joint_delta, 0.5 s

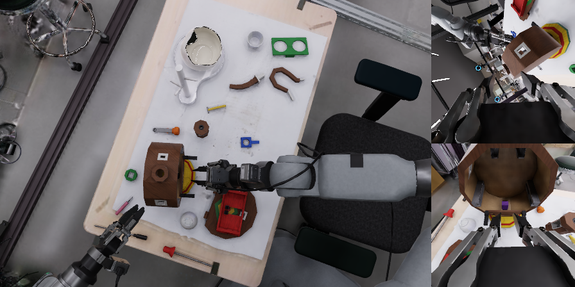R joints -42 3 -20 120 71 -14 1, 460 -224 113, 63 44 -64, 58 -82 1, 29. L joints -23 -50 77 -82 50 -36 -31, 511 -72 234, 1 -97 -26, 38 24 -89, 56. Camera 399 -233 1037, 8 -11 -99, -78 -62 1

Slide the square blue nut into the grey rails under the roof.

R505465441432493581417499 L500500500500500500500501
